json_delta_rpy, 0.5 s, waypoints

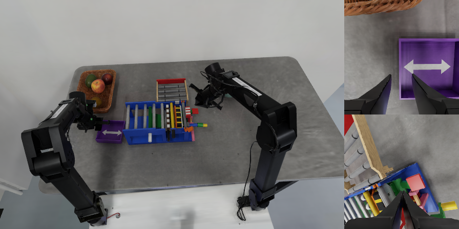R 412 -123 140, 27 41 -87, -45 -75 -49, 0. L 374 348 65, 25 -4 -97, -14 -99 1, 29. Camera -134 23 865, 57 -4 -82, -8 -100 -1

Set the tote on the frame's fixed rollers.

{"right": {"position": {"x": -0.3, "y": -0.1, "z": -0.8}, "rotation": {"roll": 0.2, "pitch": 0.0, "yaw": -0.2}}, "left": {"position": {"x": 6.7, "y": 2.1, "z": -27.3}, "rotation": {"roll": 0.2, "pitch": 0.6, "yaw": 0.0}, "grip": 0.32}}
